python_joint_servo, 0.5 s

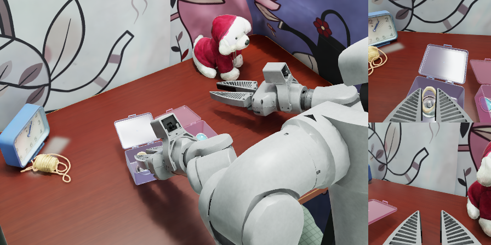R joints -91 -19 8 -109 14 -13 29, 433 -201 54, 86 44 -25, 45 -89 0, 34. L joints 89 -1 23 -141 -22 67 44, 344 92 53, 78 3 -62, 4 -100 0, 23. Base. Camera -455 547 1004, 60 -43 -68, -58 -81 0
right.servo_j([-1.580, -0.330, 0.136, -1.898, 0.239, -0.219, 0.500])
right.gripper.move(0.034)
left.servo_j([1.556, -0.010, 0.404, -2.466, -0.386, 1.177, 0.775])
left.gripper.move(0.023)
base.move(0.000, 0.000, 0.000)

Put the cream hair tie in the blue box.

right.gripper.move(0.035)
left.servo_j([1.543, -0.028, 0.392, -2.447, -0.389, 1.198, 0.773])
left.gripper.move(0.000)
